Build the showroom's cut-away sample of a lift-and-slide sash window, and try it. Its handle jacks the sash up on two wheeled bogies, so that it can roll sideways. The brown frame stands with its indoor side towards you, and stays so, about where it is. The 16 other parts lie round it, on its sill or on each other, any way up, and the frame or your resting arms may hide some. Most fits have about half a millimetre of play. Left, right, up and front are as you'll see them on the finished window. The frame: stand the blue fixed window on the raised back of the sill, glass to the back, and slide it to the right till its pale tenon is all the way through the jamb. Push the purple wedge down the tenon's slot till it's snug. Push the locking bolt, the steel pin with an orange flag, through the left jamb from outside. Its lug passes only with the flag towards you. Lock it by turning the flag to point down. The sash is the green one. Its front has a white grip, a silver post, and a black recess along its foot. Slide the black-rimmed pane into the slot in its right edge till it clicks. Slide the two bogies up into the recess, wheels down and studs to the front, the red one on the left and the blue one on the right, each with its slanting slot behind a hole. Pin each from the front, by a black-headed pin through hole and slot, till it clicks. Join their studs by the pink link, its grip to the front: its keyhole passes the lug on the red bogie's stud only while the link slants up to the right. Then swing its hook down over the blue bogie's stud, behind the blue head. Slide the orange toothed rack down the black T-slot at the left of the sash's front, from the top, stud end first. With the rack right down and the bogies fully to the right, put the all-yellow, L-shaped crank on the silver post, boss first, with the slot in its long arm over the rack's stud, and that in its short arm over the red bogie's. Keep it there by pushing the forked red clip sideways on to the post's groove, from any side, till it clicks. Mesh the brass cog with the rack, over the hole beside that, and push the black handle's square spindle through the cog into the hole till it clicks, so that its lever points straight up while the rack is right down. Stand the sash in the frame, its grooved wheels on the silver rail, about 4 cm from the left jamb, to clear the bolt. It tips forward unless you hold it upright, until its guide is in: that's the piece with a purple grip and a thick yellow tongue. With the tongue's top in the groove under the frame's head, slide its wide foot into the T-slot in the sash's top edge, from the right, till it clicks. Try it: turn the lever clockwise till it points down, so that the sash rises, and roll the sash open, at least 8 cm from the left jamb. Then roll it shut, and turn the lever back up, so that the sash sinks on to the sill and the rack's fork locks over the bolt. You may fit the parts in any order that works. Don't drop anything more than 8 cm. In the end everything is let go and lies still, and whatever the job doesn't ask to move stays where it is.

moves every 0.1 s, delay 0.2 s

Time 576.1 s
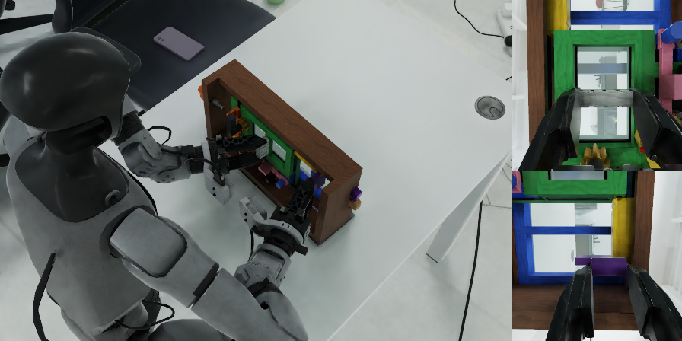C557 R524726394546503589500400503028e506697318 L505734419598500518500600500042e431706430

R502498498
R503498497
R503498497501501500500
R503498497
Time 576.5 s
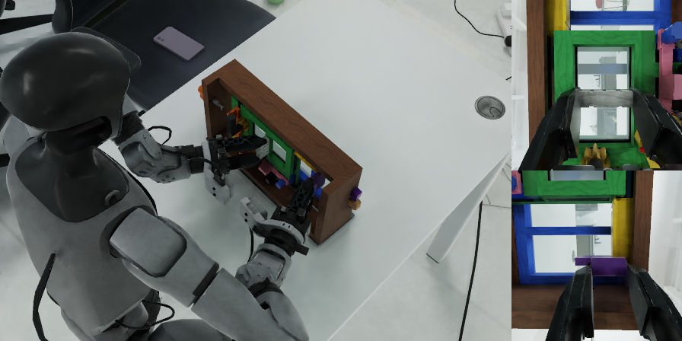C557 R524726394546503589501400503028e506697318 L505734419598500518500600500042e431706430

R502499498
R502499499
R501500499
hold
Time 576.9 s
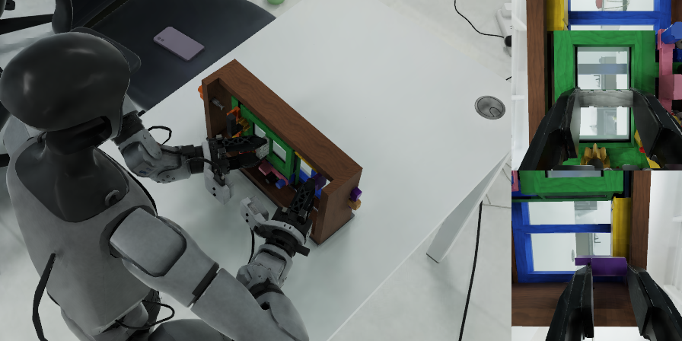C557 R524725393546503589502400502028e506696318 L505734419598500518500600500042e431706430

R501500499
R501500499
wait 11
R499500501
R498500502
R498500503
R497500504500501500500
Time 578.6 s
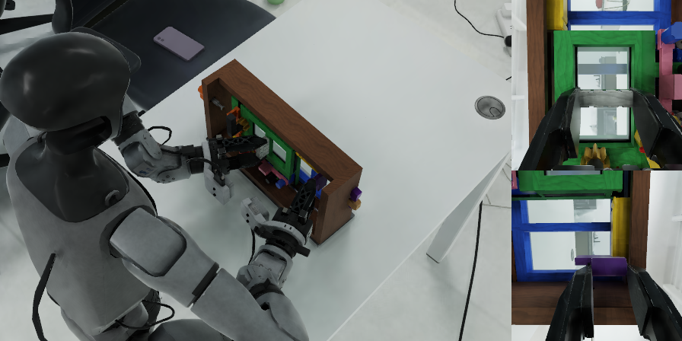C557 R524725393547502588501400502028e506696318 L505734419598500518500600500042e431706430

R496500505
R495500506
R494500507
R493499507
